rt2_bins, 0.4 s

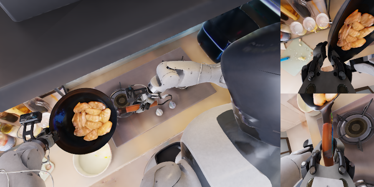R 334 160 152, -7 66 -75, 92 -24 -30, 32. L 384 535 243, 52 -17 -84, -27 -96 3, 3. Camera 86 281 968, 35 -20 -92, -49 -87 0

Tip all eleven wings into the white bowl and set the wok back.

0 133 143 129 126 121 135 255 120 145 125 124 121 134 255
